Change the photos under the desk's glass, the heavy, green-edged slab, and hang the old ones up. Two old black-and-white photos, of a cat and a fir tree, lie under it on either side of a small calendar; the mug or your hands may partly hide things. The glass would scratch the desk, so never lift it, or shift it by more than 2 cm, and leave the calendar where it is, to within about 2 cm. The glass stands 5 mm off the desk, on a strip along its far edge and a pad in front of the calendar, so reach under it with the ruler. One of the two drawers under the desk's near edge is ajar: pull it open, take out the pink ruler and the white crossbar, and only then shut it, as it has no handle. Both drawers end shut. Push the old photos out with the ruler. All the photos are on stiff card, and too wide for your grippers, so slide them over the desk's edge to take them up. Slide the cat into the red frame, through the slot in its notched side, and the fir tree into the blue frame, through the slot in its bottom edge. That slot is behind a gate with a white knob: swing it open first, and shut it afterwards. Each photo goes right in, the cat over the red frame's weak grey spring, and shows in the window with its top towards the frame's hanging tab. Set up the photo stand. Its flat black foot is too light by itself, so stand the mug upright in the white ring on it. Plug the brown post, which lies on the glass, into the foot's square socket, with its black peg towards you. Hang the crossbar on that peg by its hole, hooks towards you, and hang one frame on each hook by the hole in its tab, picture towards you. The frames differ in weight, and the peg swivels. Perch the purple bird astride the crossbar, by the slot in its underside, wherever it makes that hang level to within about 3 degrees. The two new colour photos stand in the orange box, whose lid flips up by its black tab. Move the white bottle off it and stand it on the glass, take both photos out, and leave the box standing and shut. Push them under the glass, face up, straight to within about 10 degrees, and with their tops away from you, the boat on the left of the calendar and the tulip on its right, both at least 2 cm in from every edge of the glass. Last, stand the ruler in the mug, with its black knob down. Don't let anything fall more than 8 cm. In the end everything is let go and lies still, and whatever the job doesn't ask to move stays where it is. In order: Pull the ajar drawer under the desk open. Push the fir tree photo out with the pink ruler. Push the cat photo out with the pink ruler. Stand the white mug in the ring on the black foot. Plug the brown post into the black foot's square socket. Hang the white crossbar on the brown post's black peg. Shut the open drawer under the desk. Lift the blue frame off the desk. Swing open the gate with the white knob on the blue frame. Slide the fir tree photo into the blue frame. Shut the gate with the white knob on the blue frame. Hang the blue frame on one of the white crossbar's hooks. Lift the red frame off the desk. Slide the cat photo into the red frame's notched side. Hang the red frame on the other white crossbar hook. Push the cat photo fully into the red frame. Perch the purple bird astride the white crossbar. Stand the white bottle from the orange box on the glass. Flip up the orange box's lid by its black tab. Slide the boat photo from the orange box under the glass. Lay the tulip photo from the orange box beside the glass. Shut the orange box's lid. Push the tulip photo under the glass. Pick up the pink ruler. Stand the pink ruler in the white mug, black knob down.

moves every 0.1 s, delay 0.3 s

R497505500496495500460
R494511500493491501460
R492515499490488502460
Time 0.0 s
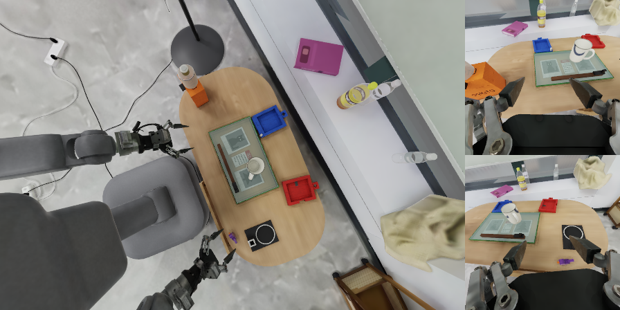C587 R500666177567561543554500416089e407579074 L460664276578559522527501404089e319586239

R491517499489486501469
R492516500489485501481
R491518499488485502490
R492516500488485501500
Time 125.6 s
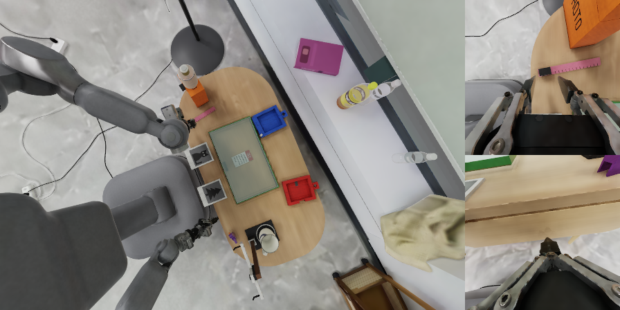C587 R485733177571564530539500408000e411610105 L444698298488593535593498537046e375598304

R510501505
R509500504
R509500504501500498500
R510500504
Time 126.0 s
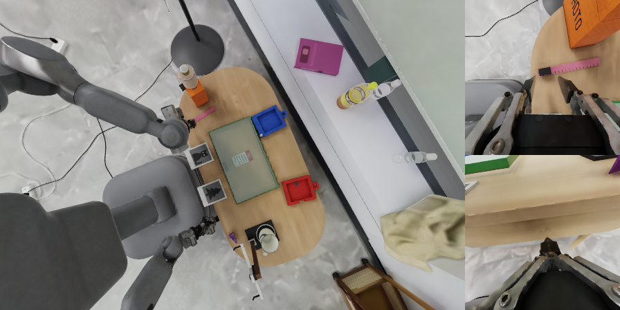C587 R490734179573561531539500408000e413613109 L444698298488593535593498537046e375598304

R509500504e511503503
R510500504501500498500e511503502
R510499504501499497500
R508499503
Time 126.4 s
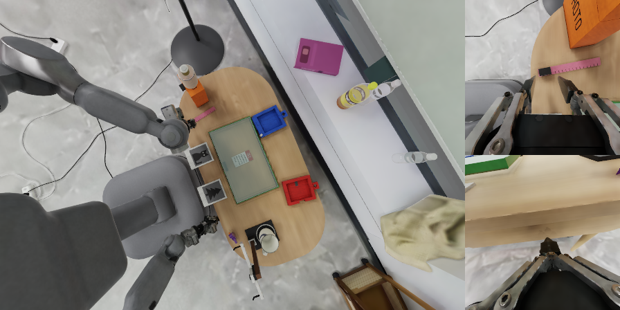C587 R493735180574560531538500408000e415614111 L444698298488593535593498537046e375598304

R507497504
R507496504
R507496504
R507496504
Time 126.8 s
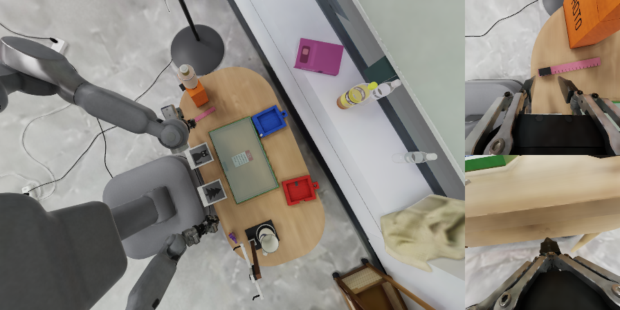C587 R494736180575559531539500408000e417615112 L444698298488593535593498537046e375598304

R507495504
R507495504
R507495504
R507495504
R509495505
R511495506
R511495505
R511494505
R511494505
R510494505
R511494505
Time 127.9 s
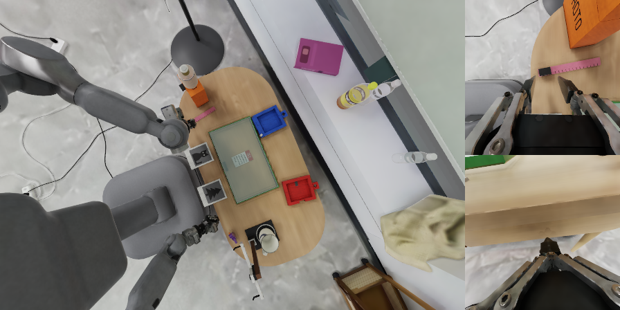C587 R494737180574559531539500408000e417615111 L444698298488593535593498537046e375598304

R511494505
R511494505
R511494505
R500489501501501499500 L514500502500507500490
R489484496500501500500 L527500505501513500490
R477481492 L535500506501514499493
R467485487499500502500 L535500506501515499500e512510492
R471490488 L528500505501511500500e509509492
R476490491500499502500 L527501503501511500500
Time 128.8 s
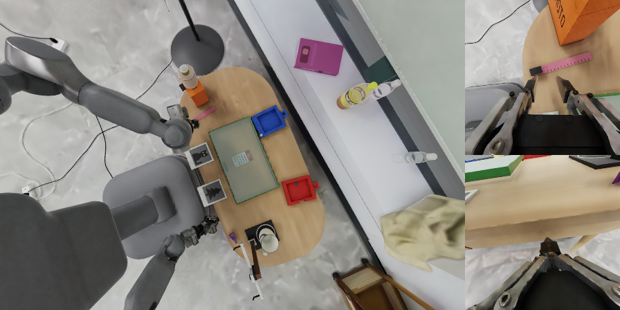C587 R492732180575559531538500408000e415613109 L451698299492593537597498526038e378598304

R477490491 L533501506501514499500
R481492492499500502500 L527500505501511499500
R489497496 L527500506501511500500
R498498500 L533501505501515500500
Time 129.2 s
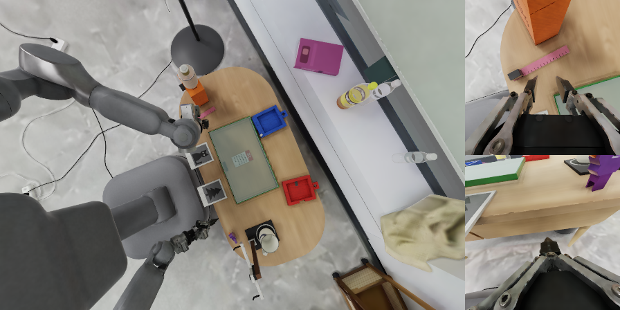C587 R482727175574560531538500408000e410608102 L464698301500592539600497506037e383601302

L528500505501511500500
L527500505501511500500
L533501505501515500500
L527500506501511499500
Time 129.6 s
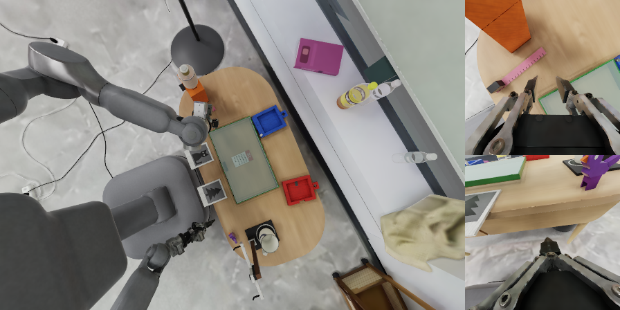C587 R478726174573562530538500408000e408606099 L476697304508592539599497488037e388600303

L527500506502511499500
L532501505502515500500
L528500504501511500500
L527500507501511500500
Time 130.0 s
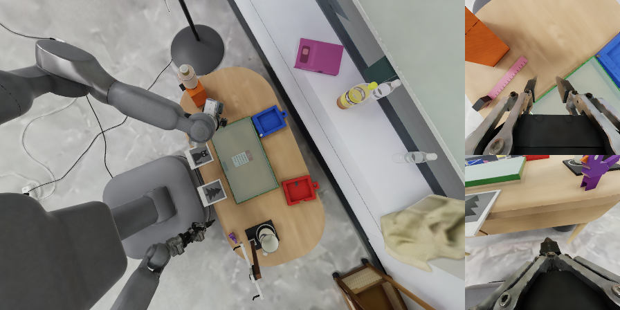C587 R478726174573562530538500408000e408606099 L487697306516591539595496470037e394599304

L532501506501515500500
L527499506501511500500
L527499507502511500500
L533501506502514500500
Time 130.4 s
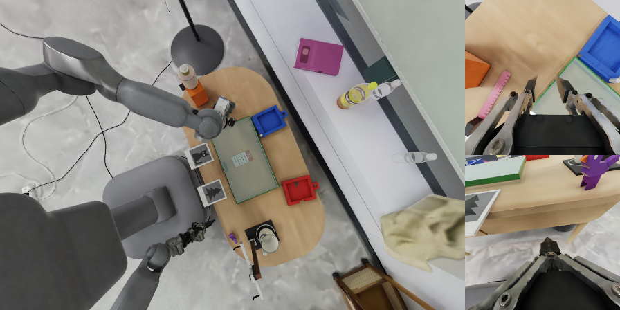C587 R478726174573562530538500408000e408606099 L499698308523590536588497452037e400598305

L526500506501511500500
L526500507501511500500
L532501507501514500500
L527500506501511500500
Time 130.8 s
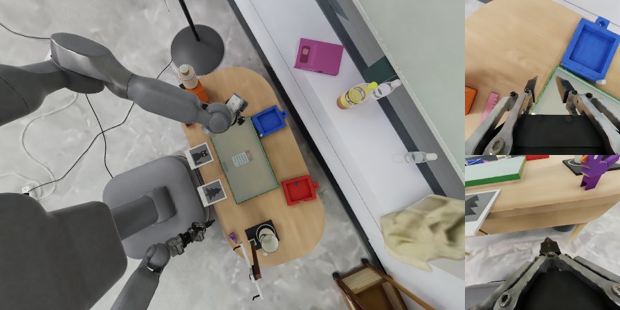C587 R478726174573562530538500408000e408606099 L511697310530590533577497436037e407596305

L524499508502510500500e515497497
L524501505502511500500e516497496
L523500504501509500500
L517500505501507500500
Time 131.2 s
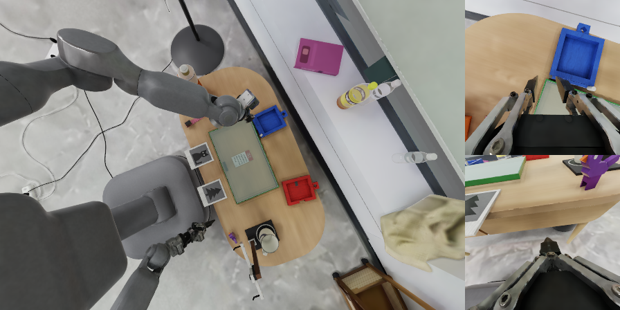C587 R478726174573562530538500408000e408606099 L522697312536589528565498424037e414593305

L513500505501505500500
L511501503500505500500
L511500502500505500500
L509500503501503500500
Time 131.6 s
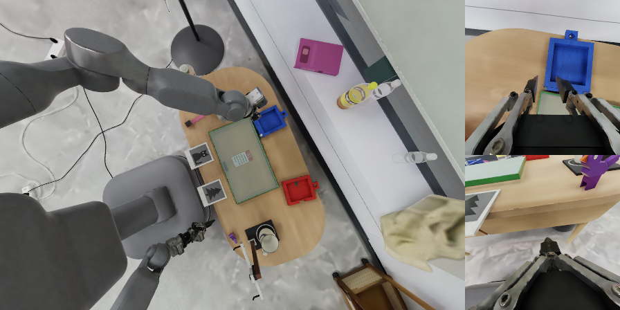C587 R478726174573562530538500408000e408606099 L530697314539589524554499416037e419592304

L508500501501503500500e511491502
Re495500502 L508501500500504500500e511490502
Re495500502 L508499504501504500500
L506500504
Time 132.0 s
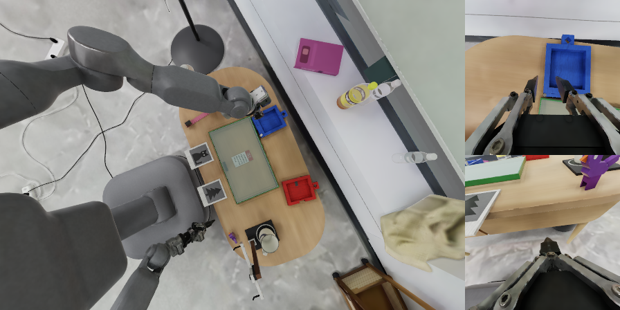C587 R478726174573562530538500408000e408606099 L534697315541589522549499413037e422590304

R499500502 L504501500
R499500502 L502500498
hold
hold
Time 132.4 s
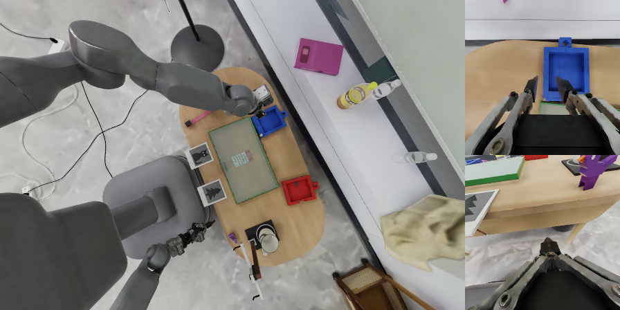C587 R478726173573562530538500408000e407605100 L537697316542588521546499411037e425588305

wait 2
L504507501
L507515502
L506518505
L504515508
L504511508
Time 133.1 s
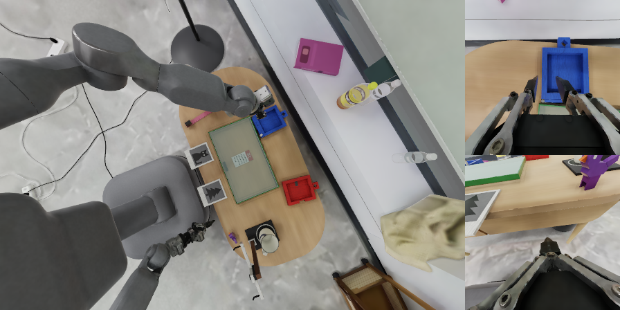C587 R478726174573562530538500408000e407605100 L538699315542588520545499411037e427588303

L502506505
L502505504
L503506504
L503507503
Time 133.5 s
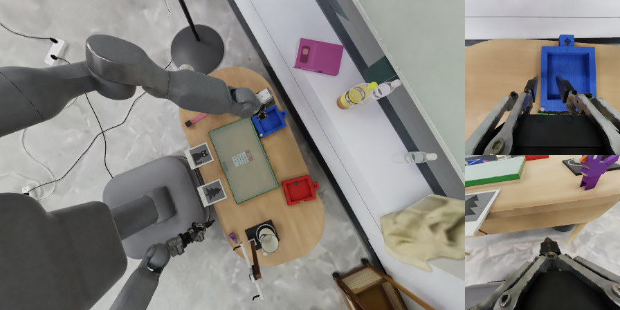C587 R478726174573562530538500408000e407605100 L540704316542589521546499411037e432590299

L502507504e510497495
L502507504e510497494
L502505505
L501503504
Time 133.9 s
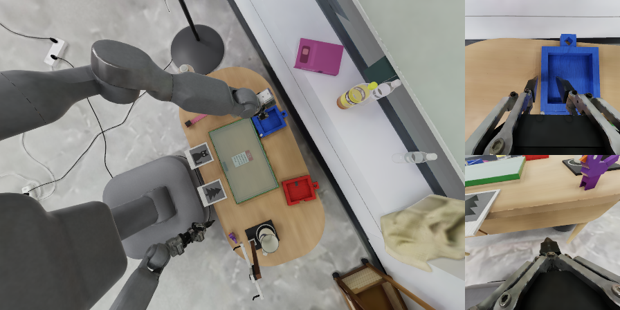C587 R478726174573562530538500408000e407605100 L541707317542589520546499411037e434590296

L500501503
hold
hold
hold
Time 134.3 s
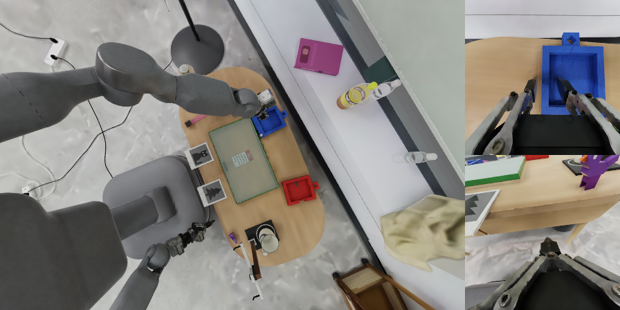C587 R478726174573562530538500408000e407605099 L542709318542589521546499411037e437590295

R498486505501495500530 L501499501500501500463
R495472511501490501530 L501500501500501500463
R497476508501492500524 L500500501500500500474
R498475510501492500508 L499500500500500500487
R497471514501489501500 L499500500500500500487
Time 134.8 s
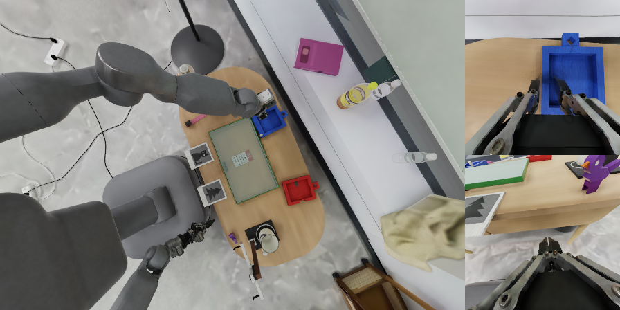C587 R478723175571562533542500409013e407604097 L542708318542588520545499411020e437590295

R498465516502488501500 L499500500500500500487
R503467519502489500500 L499494501
R507470522501490500500 L499488501
R510472524501491501500 L501484500
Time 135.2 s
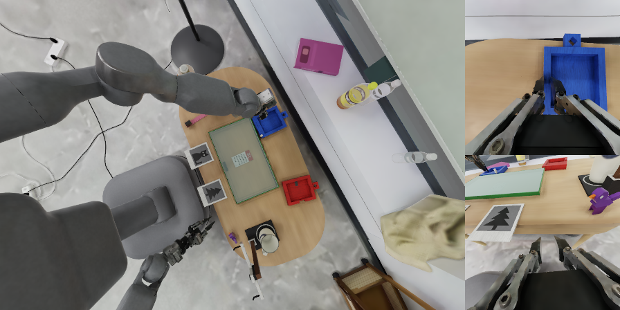C587 R476712180565562544555502416029e411598088 L542708318542588520545499411014e437589295

R517468532502490500500 L501474497499499500490
R522465537502489500500 L498466495
R523467536502491500500 L494469492498497500490
R521471531502492499500 L490477487497495501490e489490516
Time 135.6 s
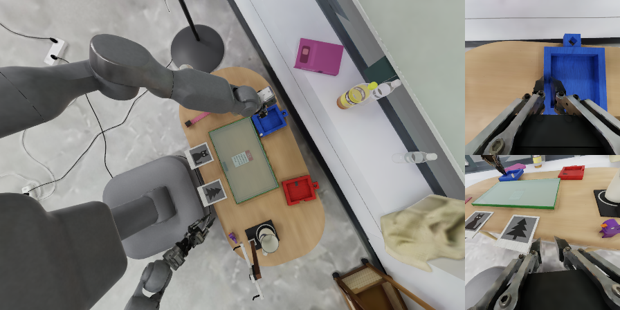C587 R478701188557563553566504425029e417593082 L541704318541589521546500411014e434588299

R518475527501493499500 L487483484496494502490e491491513
R518476526501493500500 L486484487497494503490
R518475528502492500500 L485485489497494502490
R520474527501493499500 L484486487497494502490
